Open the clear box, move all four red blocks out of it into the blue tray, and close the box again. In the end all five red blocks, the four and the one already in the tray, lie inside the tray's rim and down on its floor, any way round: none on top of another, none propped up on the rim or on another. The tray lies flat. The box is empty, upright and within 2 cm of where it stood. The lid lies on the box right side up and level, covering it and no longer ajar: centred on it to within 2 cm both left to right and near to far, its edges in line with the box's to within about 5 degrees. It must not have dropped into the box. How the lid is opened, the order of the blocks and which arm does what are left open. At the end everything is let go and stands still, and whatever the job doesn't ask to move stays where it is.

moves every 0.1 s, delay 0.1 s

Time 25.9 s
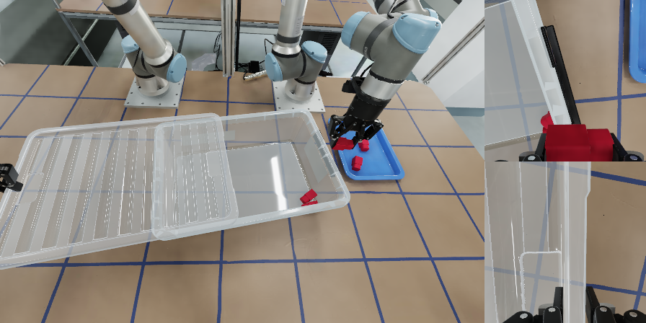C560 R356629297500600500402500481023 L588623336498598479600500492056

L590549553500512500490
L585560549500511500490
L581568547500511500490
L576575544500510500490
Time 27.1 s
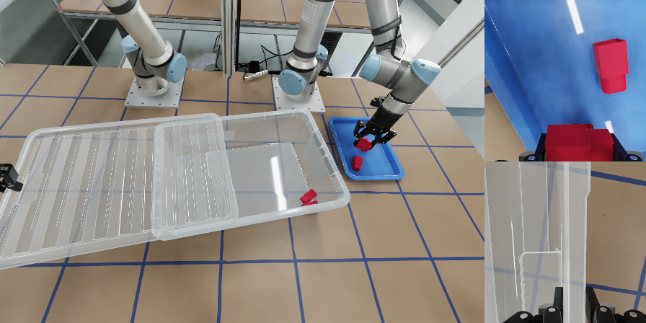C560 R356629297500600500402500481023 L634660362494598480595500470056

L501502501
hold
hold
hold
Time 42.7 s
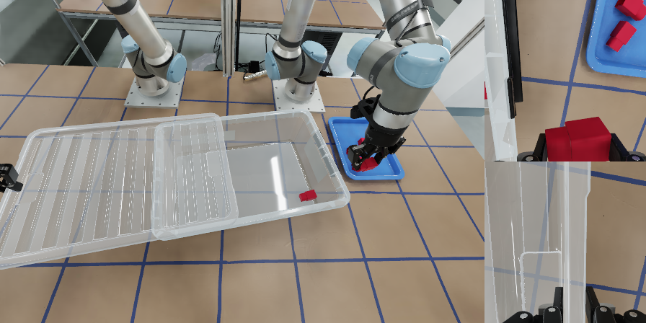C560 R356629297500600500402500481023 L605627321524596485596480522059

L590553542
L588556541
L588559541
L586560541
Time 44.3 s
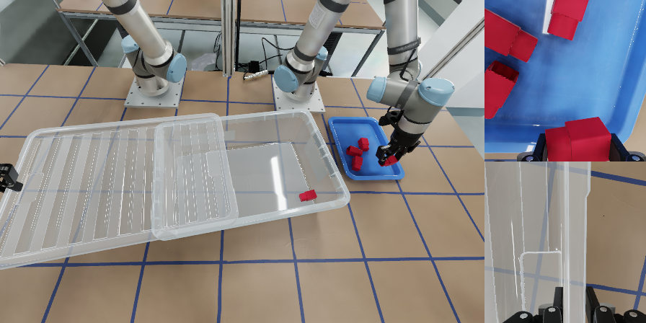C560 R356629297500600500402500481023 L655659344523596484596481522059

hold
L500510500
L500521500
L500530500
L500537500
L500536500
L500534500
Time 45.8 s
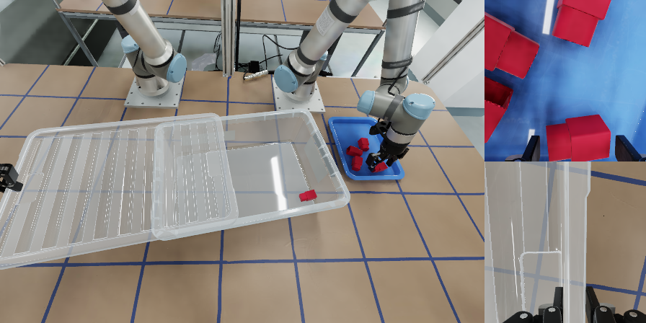C560 R356629297500600500402500481023 L655673344523596484596481522076

hold
hold
L498485499
L496471498
L480452493498490502500
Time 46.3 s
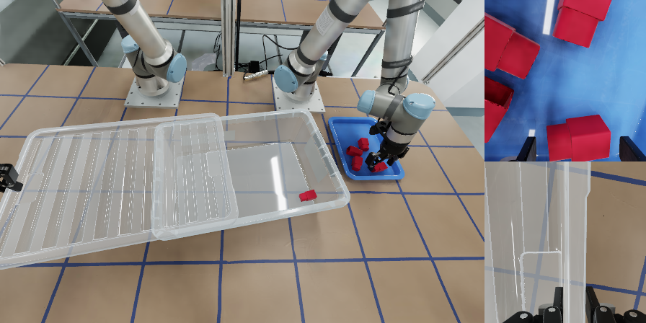C560 R356629297500600500402500481023 L655672344523596484596481522079

L465438488496481504500
L445434482494469506492
L429434477492461508492
L418436474491456509487
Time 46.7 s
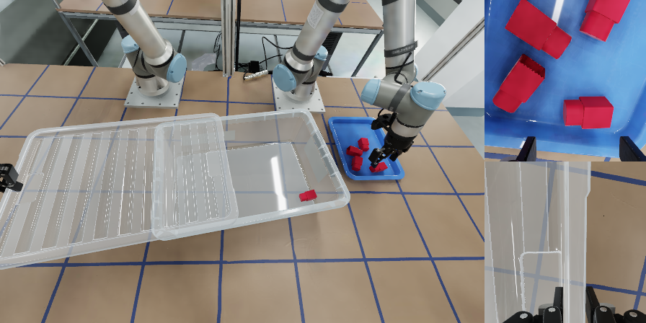C560 R356629297500600500402500481023 L648659342522596484592485535079

L412438473491453510487
L409440472491452510486
L408441472490451511491
L407442472490449511488
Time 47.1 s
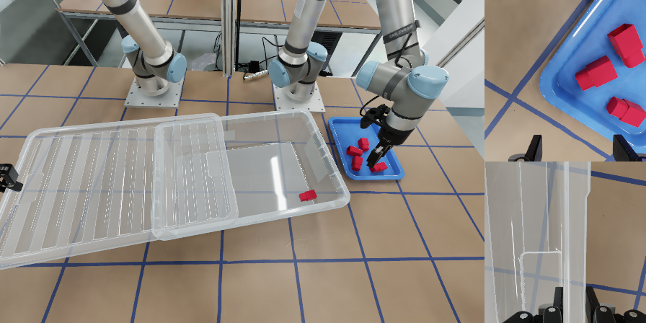C560 R356629297500600500402500481023 L630646336520597485576494564069

L406443471489447511491
L404447471489446512489
L402450470489445512492
L400458470489447511493
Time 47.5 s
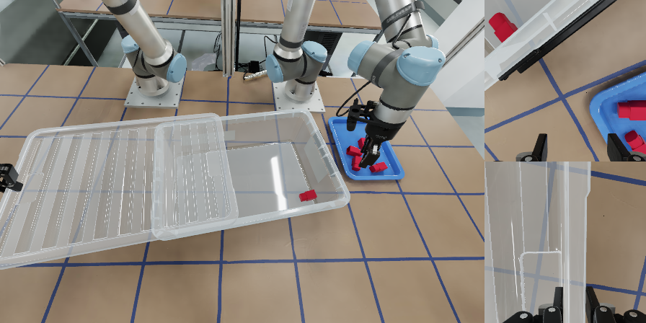C560 R356629297500600500402500481023 L605631328517597485537508592058

L399466469490449511500
L408488470490451511500
L418508472491452511500
L439539476493462508500
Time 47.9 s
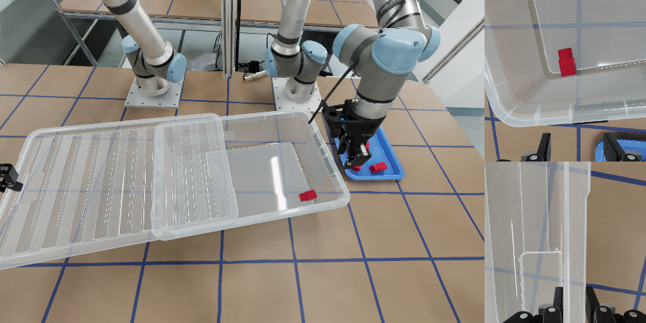C560 R356629297500600500402500481023 L581623321515597483494518598053

L457564478495472506500
L478584482497482504500
L493597487498490502500
L502590491499495501500
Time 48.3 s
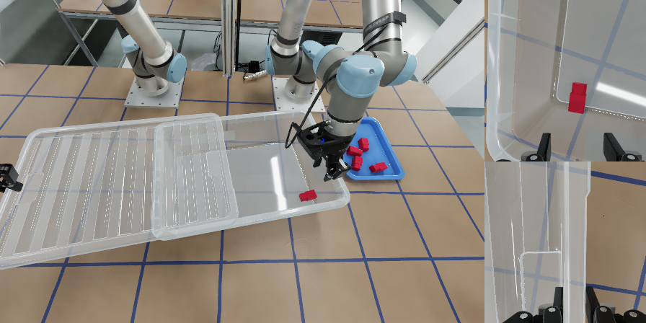C560 R356629297500600500402500481023 L569635316514597482467522592053

L507579494
L507556497
L506536499
L503520500
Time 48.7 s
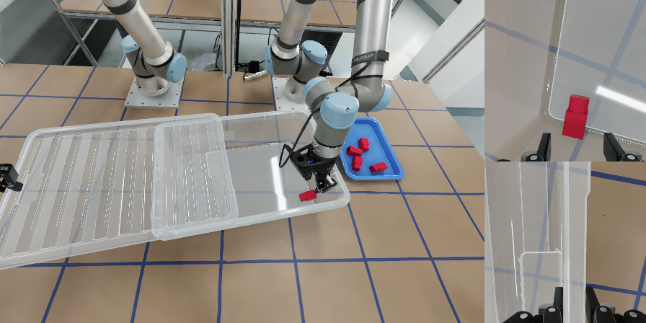C560 R356629297500600500402500481023 L570654314514597482464522591053

L502511500
L501506500
L501504500
L501502500
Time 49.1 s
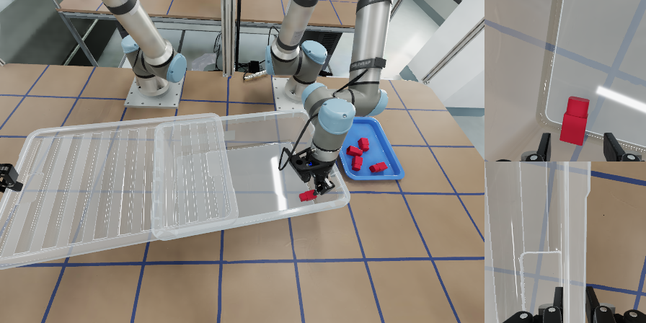C560 R356629297500600500402500481023 L571657314514597482464522591053

hold
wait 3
L503510499502506494500
L506522498505513489500
L509533496505515487500
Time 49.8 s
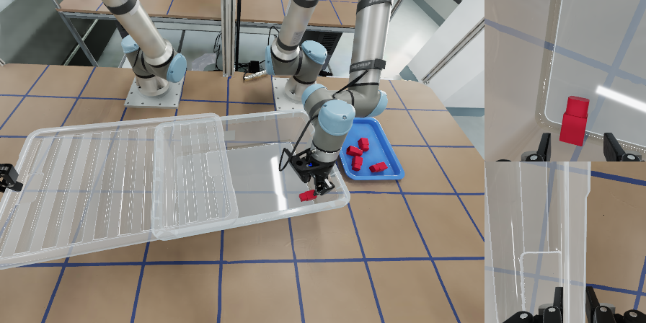C560 R356629297500600500402500481023 L571658314514597482464522591053

L510540494505514488500
L510539494503510491500
L509536494502506495500
L506526495501503497500
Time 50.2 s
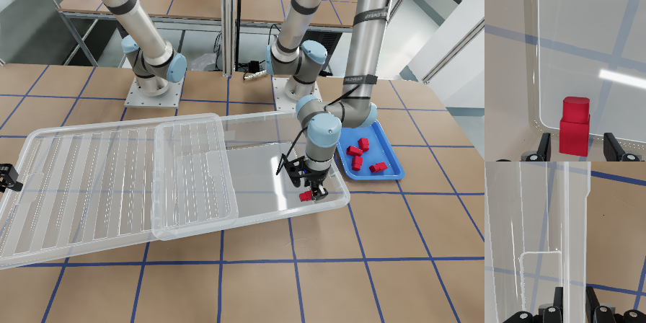C560 R356629297500600500402500481023 L574667313522596484478521595053

L504518497
L502510499500501499460
L501504500500500500460
L500500500500500500460
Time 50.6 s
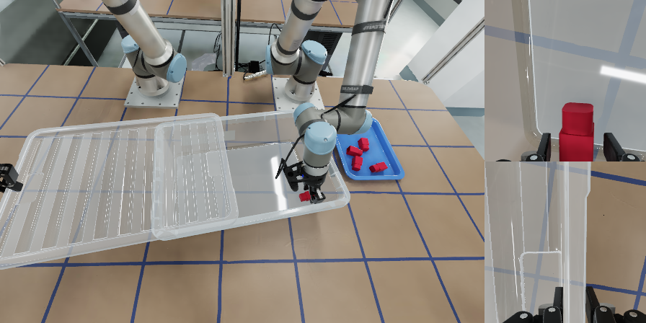C560 R356629297500600500402500481023 L575672312524596484480521596053

L500497500
L500497500500500500460
L500497500500500500467
L500497500500500500467
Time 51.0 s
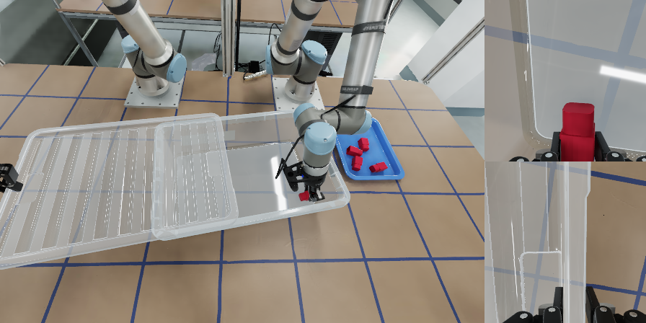C560 R356629297500600500402500481023 L575673312524596485480520596033

L500497499500500500467
L500497499
L500498499
L500498499
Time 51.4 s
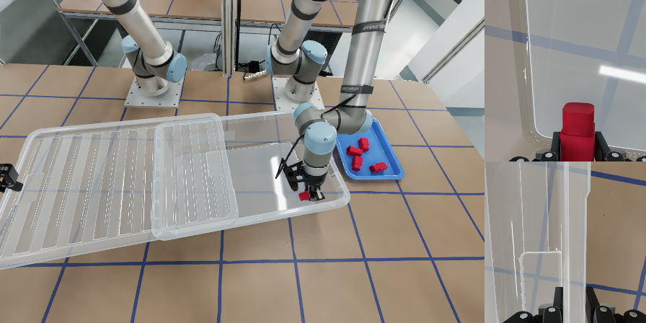C560 R356629297500600500402500481023 L575672312524596485480520596033

hold
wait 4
L497487502
L493474504
L489448506
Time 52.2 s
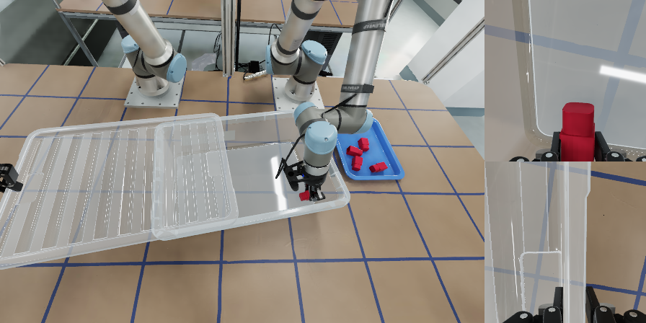C560 R356629297500600500402500481023 L575671312524596485480520596033

L484427508
L483410508
L482400508
L485394509
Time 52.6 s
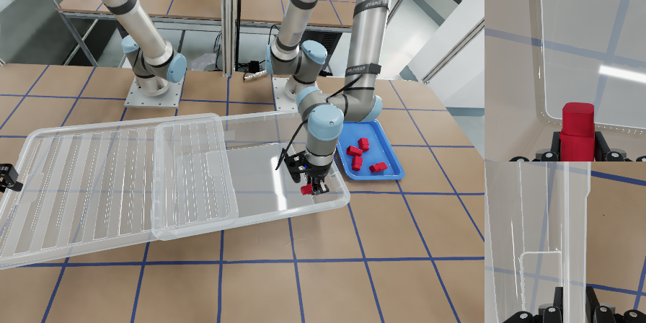C560 R356629297500600500402500481023 L572656313524596485480520596033

L487391510
L500398515
L512405520
L535429527
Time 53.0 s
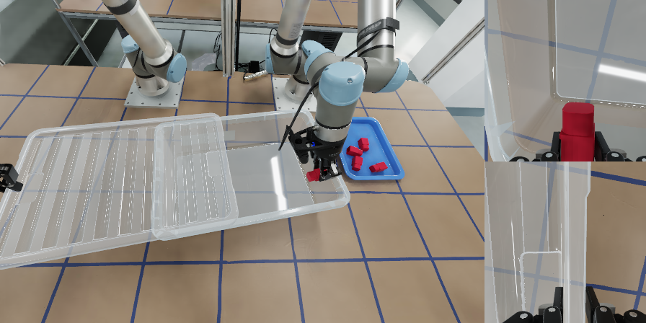C560 R356629297500600500402500481023 L569630315524596485480520596033

L555451534
L572479539
L583502544
L588520545
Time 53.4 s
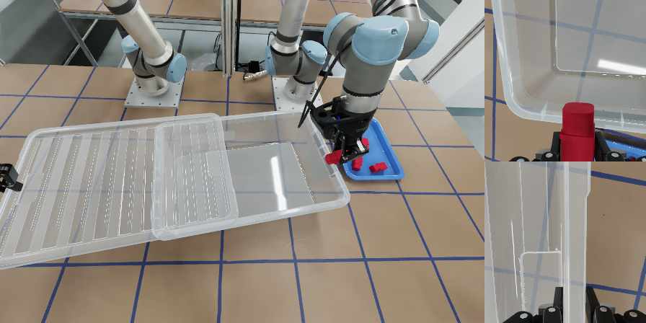C560 R356629297500600500402500481023 L580617323524596484480520596033

L591531546
L591540546
L590545546
L589549545
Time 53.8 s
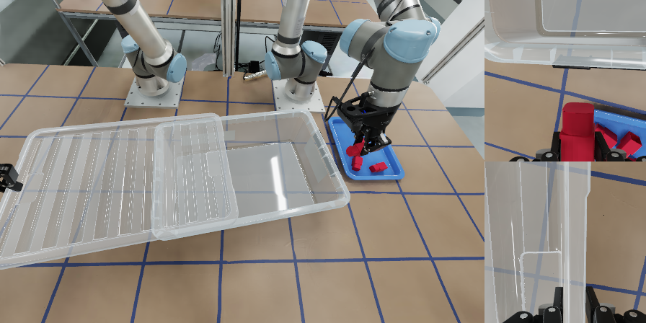C560 R356629297500600500402500481023 L599621332524596485480520596033

L589551545
L588552545
L588553545
L588554545
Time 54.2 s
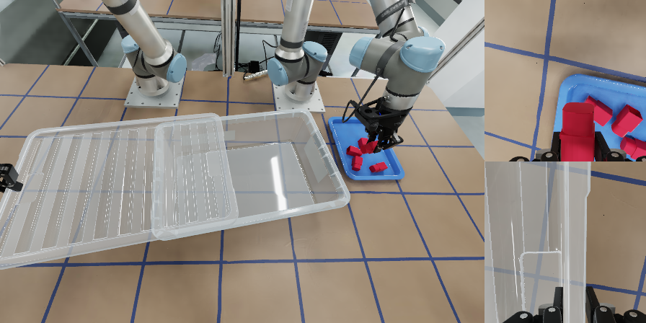C560 R356629297500600500402500481023 L624634343524596484480520596033

L588554545
L587554545
L585553544
L574546539
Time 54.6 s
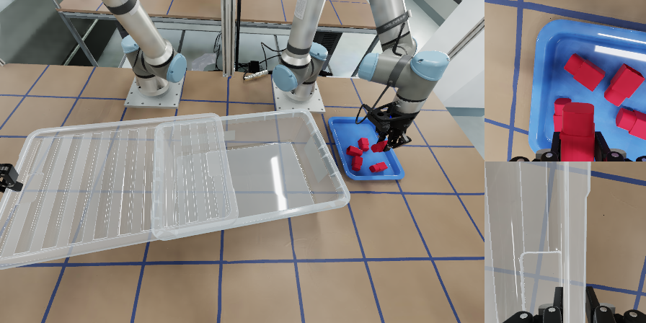C560 R356629297500600500402500481023 L643645352524596484480521596033

L562539533
L542528523
L526518515
L513511509
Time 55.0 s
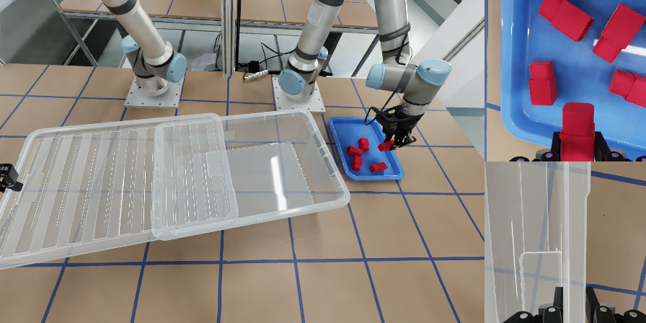C560 R356629297500600500402500481023 L660655361524596484480520596033

L506506505
L502504503
L501503501
L500503501
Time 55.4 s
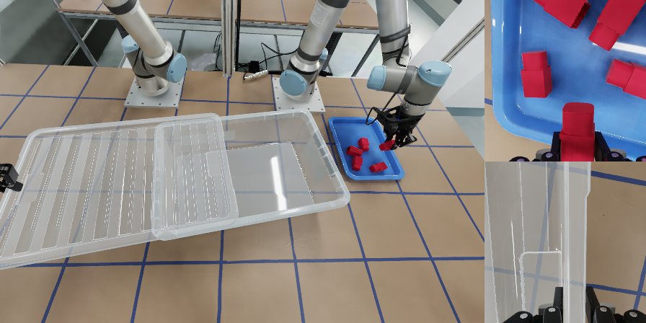C560 R356629297500600500402500481023 L664657363524596484480520596033

hold
hold
hold
hold
